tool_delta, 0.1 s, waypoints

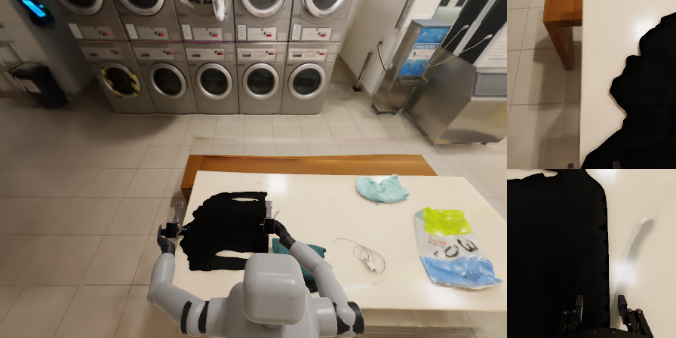R 97 1257 647, 3 87 50, 100 0 -6, 45. L -451 1265 624, -6 86 50, 100 6 1, 51. Camera 1289, 0 74 67, 100 0 0

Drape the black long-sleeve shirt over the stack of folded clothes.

R500501500500500500501 L501500503500500500499
